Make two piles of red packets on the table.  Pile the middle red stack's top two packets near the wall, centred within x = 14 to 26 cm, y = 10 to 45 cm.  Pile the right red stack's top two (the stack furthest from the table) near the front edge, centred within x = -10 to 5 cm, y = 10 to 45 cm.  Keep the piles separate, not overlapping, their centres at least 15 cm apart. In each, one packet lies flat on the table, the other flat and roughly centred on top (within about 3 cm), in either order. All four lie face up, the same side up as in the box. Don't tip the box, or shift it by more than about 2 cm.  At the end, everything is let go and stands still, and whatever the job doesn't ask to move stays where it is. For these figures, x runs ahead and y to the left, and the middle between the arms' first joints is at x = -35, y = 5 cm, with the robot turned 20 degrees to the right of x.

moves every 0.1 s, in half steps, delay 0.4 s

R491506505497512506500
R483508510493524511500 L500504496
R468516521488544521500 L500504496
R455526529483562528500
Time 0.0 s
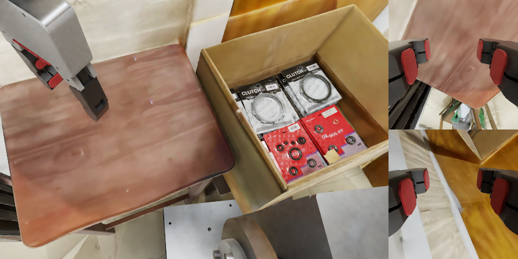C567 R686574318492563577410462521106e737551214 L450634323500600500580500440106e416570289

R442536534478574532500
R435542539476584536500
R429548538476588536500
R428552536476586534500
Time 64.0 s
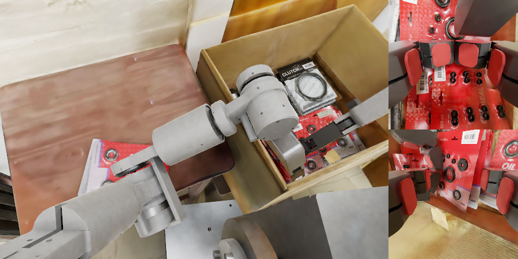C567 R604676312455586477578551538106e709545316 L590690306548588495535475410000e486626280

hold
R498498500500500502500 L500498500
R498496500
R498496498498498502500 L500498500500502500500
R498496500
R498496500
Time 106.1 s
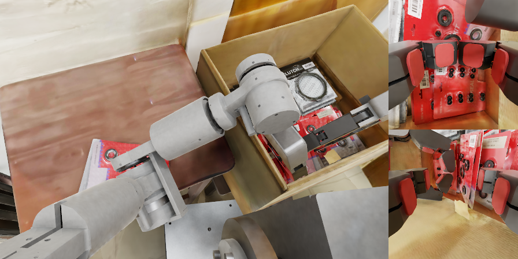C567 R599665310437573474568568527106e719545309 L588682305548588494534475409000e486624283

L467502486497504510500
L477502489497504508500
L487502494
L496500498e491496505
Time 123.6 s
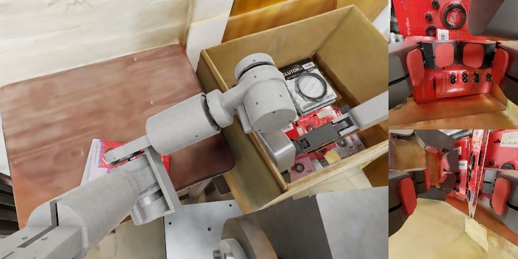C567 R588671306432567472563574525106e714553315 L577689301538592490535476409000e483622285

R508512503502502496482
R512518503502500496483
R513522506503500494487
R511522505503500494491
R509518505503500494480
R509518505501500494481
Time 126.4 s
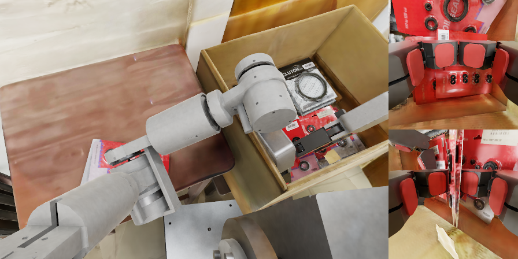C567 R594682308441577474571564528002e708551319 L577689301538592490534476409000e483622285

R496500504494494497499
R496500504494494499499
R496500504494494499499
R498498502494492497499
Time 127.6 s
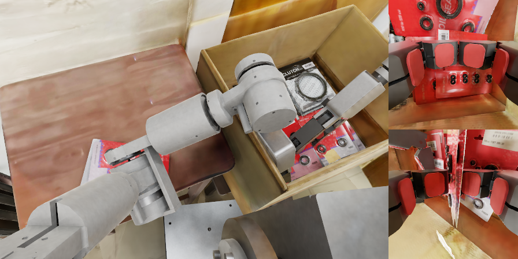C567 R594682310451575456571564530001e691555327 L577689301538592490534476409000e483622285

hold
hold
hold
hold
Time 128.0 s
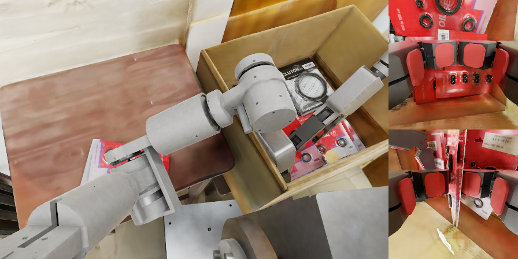C567 R594682311452574453570564530001e688556328 L577689301538592490534476409000e483622285

R504494504498498498500
R505490507494494497500
R507488507492492495500
R509486509491490495500
R509486509488488497500
R507488509488488497500
R507488509491488495500
R509486507491488495500
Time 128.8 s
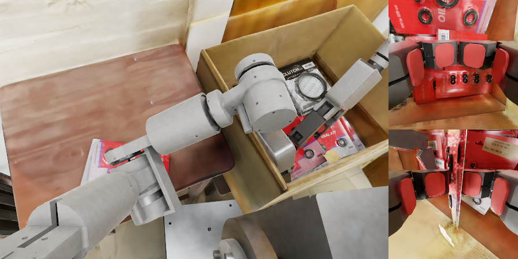C567 R595679313456574448570564531001e682558329 L577689301538592490534476409000e483622285

R509482509492492497500 L498498500
R507478509496496498500 L498494500
R506464515501498494500 L492478503
R506456519503500492500 L485464504
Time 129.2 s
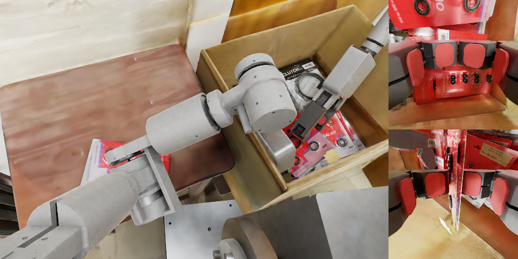C567 R597677317463571440570564532001e669565331 L577689301538592490534476409000e483622285

R500450518505502491500 L481448508
R496448518506504487500 L475440509
R494442519506508485500 L465418510
R492440519508512485500 L456398511
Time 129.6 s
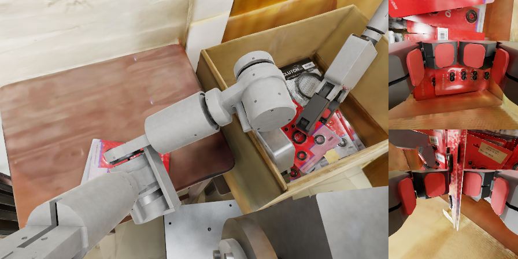C567 R599671319467571438571562533001e661566331 L575687300537592489534475409000e483622286

R500500500500500500500 L500500500500500500500
R500500500500500500500 L500500500
R502488502501504494500 L483472494
R498488504 L496452522502494496500
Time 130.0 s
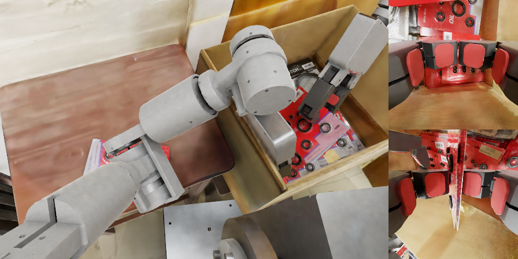C567 R597659323472576442579553532001e660556330 L570674303537592489533476409000e483618289

R500500500 L500494504
L506508499
hold
hold
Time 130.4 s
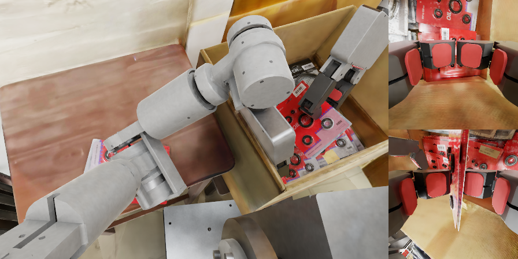C567 R597657325471577443580552530001e660552330 L569672302537592489533475409000e483616290

hold
R498486502498506498500 L491480505500500500540
R496474504496512498500 L485462508500500500540
R493452509494524495500 L476436513500500500518e477446542
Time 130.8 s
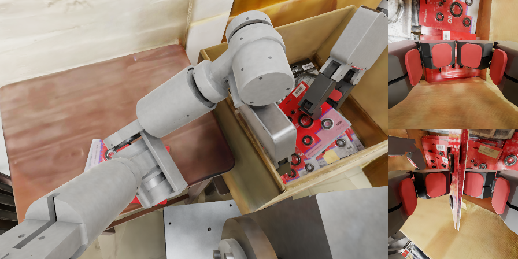C567 R597657325472577443580552531001e661552330 L569672303538592489534475409000e483615291

R492434515493536491500 L468412519500500500486e466424555
R488420521489544489500 L464398520500500500474
R485414523487548489500 L462392520500500500478
R486418521487550489500 L456374517502502498500e461396544
R488422521487552487500 L452358513504502496500e443378544
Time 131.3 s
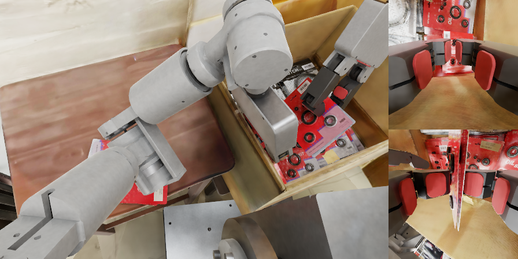C567 R596650325467576444585549518001e665547329 L566662304538592488533475409023e481608296

R488434519487550487500 L452358517505502492500
R488448517489548489500 L456368519505504491500
R486456517487552489500 L462390534510504485524e441430508
R486458519487556487500 L467410541514506479524e430456500
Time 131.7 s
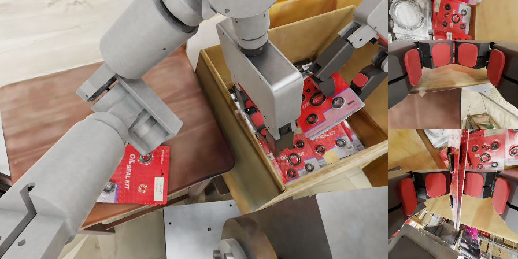C567 R593632329455575451589541481001e676535324 L557637308539592489532475409001e475589305

R484460518486560484500 L464420550517508474540
R482460518486564484500 L464422554520510468519
R482462516486562484500 L464430556522510464532
R484466516485560486500 L466438555524510462524
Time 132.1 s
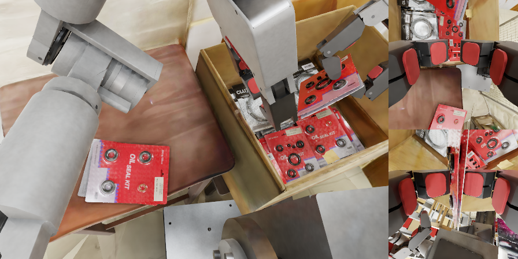C567 R590622332446576463578528444001e685522315 L548611314547588493528478406016e464572308

R486470515487556487500e479440431 L473454545522508466528
R487472511487552487500e465444434 L478464538517508470526
R487478509491540491500 L489482523510506481517
R489482509493530493500 L503494510507502489511
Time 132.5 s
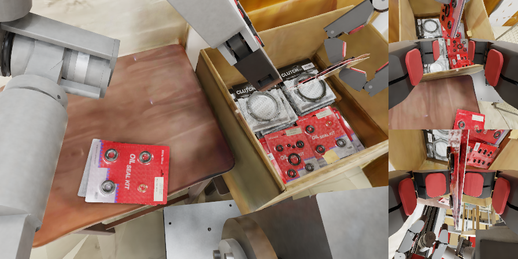C567 R587614335442579481546512412001e689509302 L540594326567574502516488402070e451575306

R495490506496518496500 L531510509505502491500
R498496502498508498500 L553522512505502492500
L567528513503502494500
L573530516503502494500
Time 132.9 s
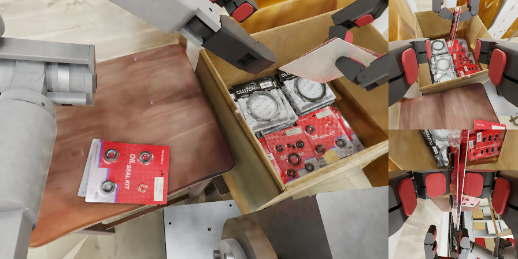C567 R584609337445583493514501401001e685499290 L537588333579560506510497401105e445585302

L557524512
L539518508
L520510504
L506500503
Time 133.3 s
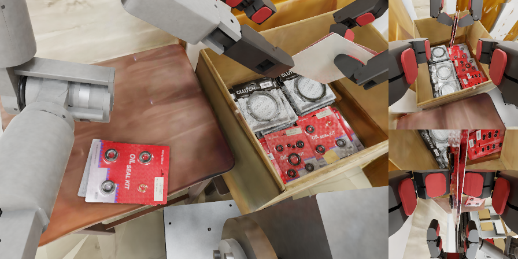C567 R584608338446584495507499400001e683497288 L548593335583556506508500400106e450592302

hold
hold
L512506499505504494500
L524510499509506491500
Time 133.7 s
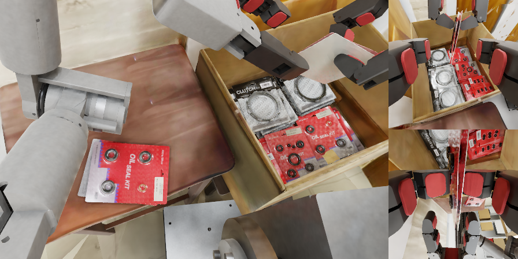C567 R584608338446584495507499400001e683497288 L556596337583555506508500400106e455597301

L542518501513510489500
L556524502518514486500
L552524500513512487500
L544520501509508489500e502534480
L532514502505504494460e491518489
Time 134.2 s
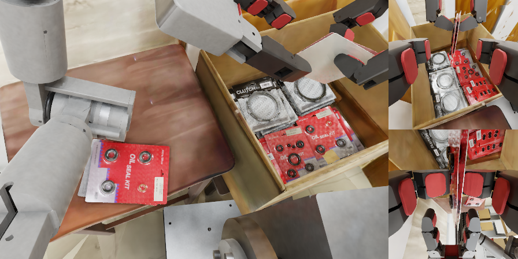C567 R584608338446584495507499400001e683497288 L561598337587550506503507400106e457602299

L518508500500500500460
L508504499500500500460
L504502500500500500460
L502502500500500500491
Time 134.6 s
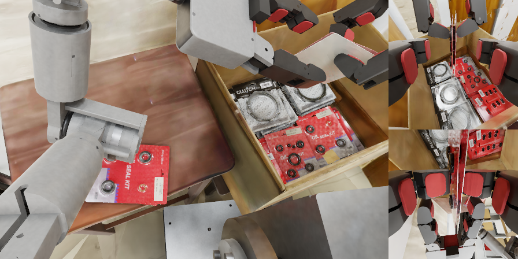C567 R584608338446584495507499400001e683497288 L570601337590543503497515401087e460609295

L502502500500500500485e482498500
L506502501e482496500
L506504501
L506504501
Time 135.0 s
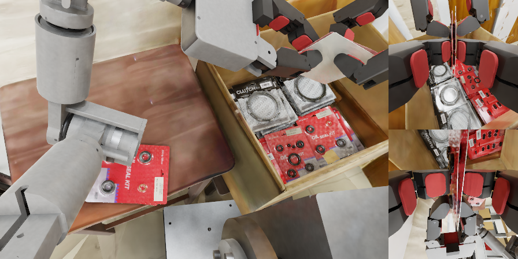C567 R583608338446584495507499400001e683497288 L571602337590543504497515401010e460610295

L508502501
R506494501500500500540 L504500500
R508486501500500500540
R518470502500500500540 Le486498500
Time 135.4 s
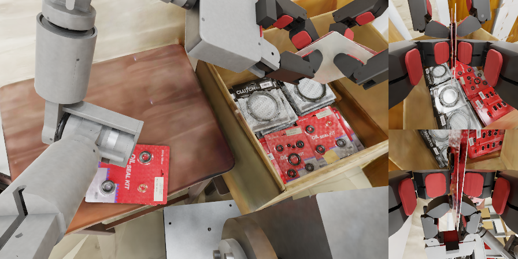C567 R583607337445584495507499400001e683497288 L573603337590543503497515401003e458610295

R528456501500500500540 Le484498500
R536444504502498500540 L473484511503502506498
R542434503500500500531 L447466524507502511499
R534446502500500500524 L409440542516504518499
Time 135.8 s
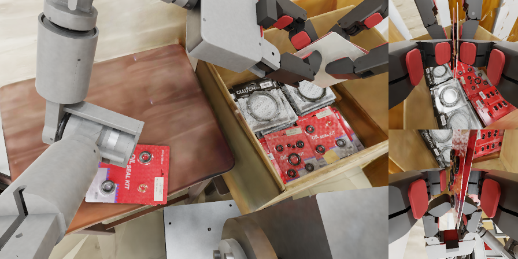C567 R585605337446584495507499400042e683497287 L574603337590543503497515401002e458609295

R524462501500500500506 L379426553521508525499
R512480499 L368434550525510525499
R502496498 L367448540528510523499
L367478521532512518499
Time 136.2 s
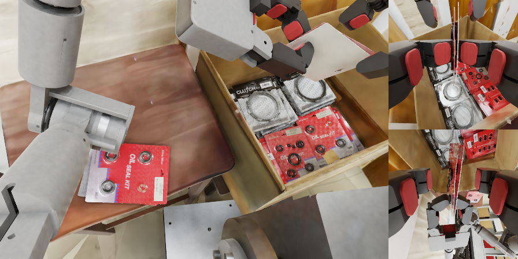C567 R592593339446584496507500400103e686496283 L565599340587549503494518402002e453600299

L368502508537516514499
L356524494540524517499
L345534487544528517499
L345538483544528517499
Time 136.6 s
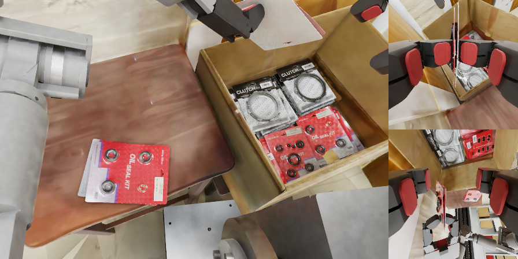C567 R595590339446584496507500400106e687496282 L537588350578562508482535408002e441576303

L347544481544530517499
L363542481541528515499
L379536481535524512499
L415526487525516509499e446506446
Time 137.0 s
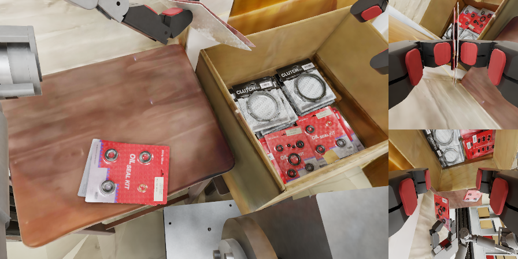C567 R595590339446584496507500400106e687496282 L506593348572568515460558429002e427576296

L445516492515510506499e455500455
L472506497508504503499
L492500501
L500496502
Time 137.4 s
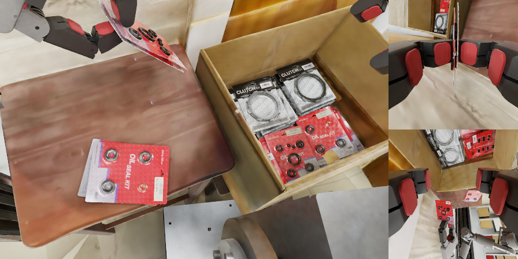C567 R595590339446584496507500400106e687496282 L478602344568570520441569458002e415580286

L500496504
L500496504
hold
hold
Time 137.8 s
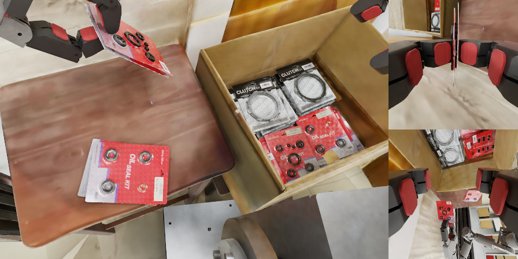C567 R595590339446584496507500400106e687496282 L473604343567571521438570464002e410580281

hold
hold
L500536500508504501499
L500574500514508504499
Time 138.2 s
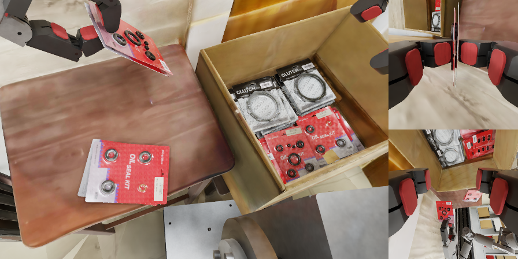C567 R595590339446584496507500400106e687496282 L473604343567571521439570463002e410583280

L500606498513510506499
L500620500513510506499
L494608497505504507499
L491588495499500506499
L481574492497500508499
L473572489495500511499
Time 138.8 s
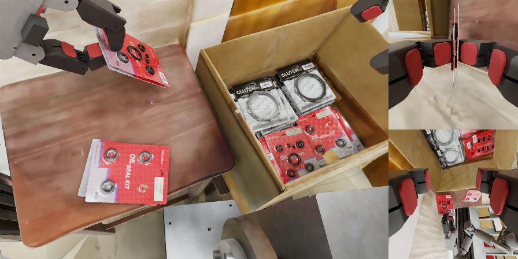C567 R595590339446584496507500400106e687496282 L473620343567570524435571474002e411594275

L473552489494500513500
L473534489494500513500
L477516491494500513540
L479506494496500514540
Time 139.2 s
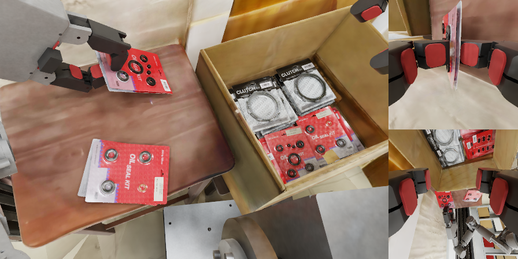C567 R595590339446584496507500400106e687496282 L470638343563574524431568475001e412604270

L475496491494500515540
L469492489492500517540
L463488488494500517540
L463482488496500516532
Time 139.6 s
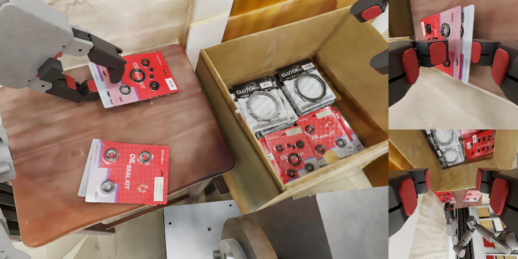C567 R595590339446584496507500400106e687496282 L466645340556580521424559472026e412603270

L467454488497500512540
L469430491497500508510e475422509
L477424493e473420503
L483428494500500504500
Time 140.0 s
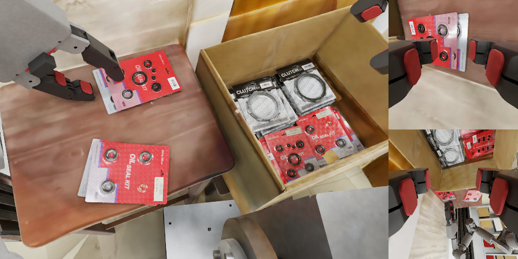C567 R595590339446584496507500400106e687496282 L459643338545587517418548470083e410595273

L490460497
L498490500
hold
hold
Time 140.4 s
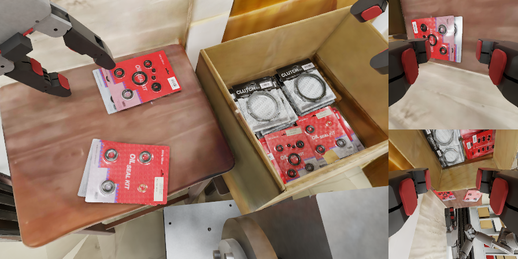C567 R595590339446584496507500400106e687496282 L453629336540590515415543469106e406583275

hold
hold
hold
hold
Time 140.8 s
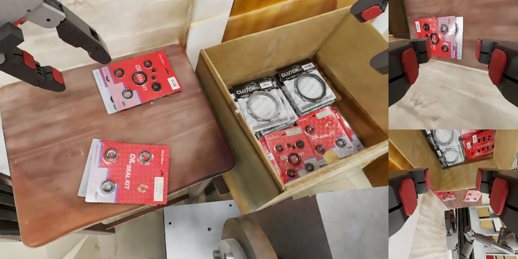C567 R595590339446584496507500400106e687496282 L452626336540590516415543469106e406578276

hold
hold
hold
hold
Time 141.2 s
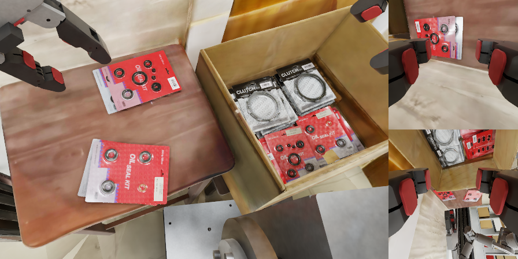C567 R595590339446584496507500400106e687496282 L452626336539591516415543469106e406578276

hold
hold
hold
hold
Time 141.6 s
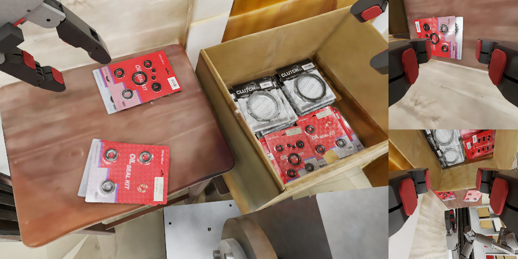C567 R595590339446584496507500400106e687496282 L452626336539591516415542469106e406578276

done
